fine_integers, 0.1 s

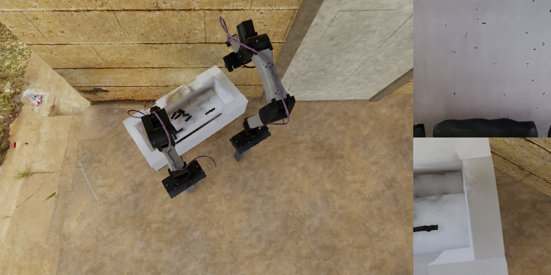R 270 -261 748, 45 -3 -89, -4 -100 1, 87. L 249 171 407, -1 -1 -100, 5 -100 0, 64. Camera -211 201 1585, 27 -17 -95, -54 -84 0
26957,-26064,74848,30391,-624,7153,8732,24916,17054,40745,31356,776,-92,6408

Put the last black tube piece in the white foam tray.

26956,-26064,74848,30385,-633,7156,8752,25030,17109,40744,31408,777,83,6460
